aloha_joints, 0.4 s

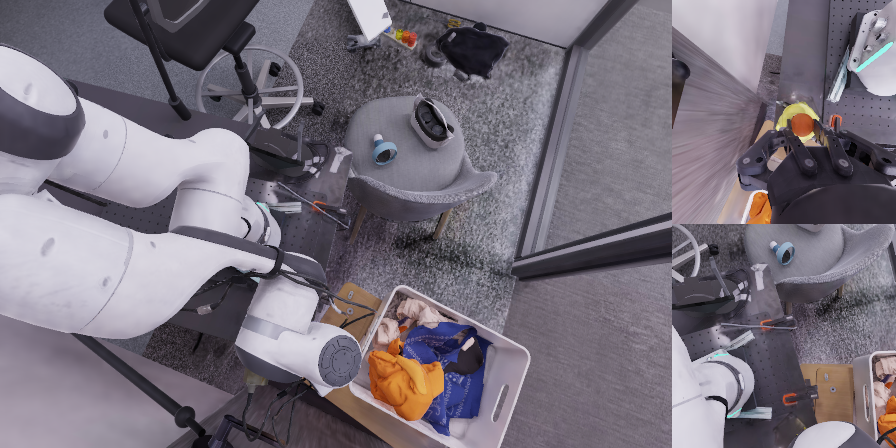R joints 8 -27 -54 -166 -47 123 -12, 166 -205 243, -36 -4 -93, -11 99 0, 41. Camera 266 -134 1094, -7 24 -97, 96 26 0
[0.134, -0.479, -0.937, -2.894, -0.818, 2.145, -0.204, 0.46]

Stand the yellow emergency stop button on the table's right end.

[0.170, -0.415, -0.968, -2.847, -0.767, 2.171, -0.200, 0.00]
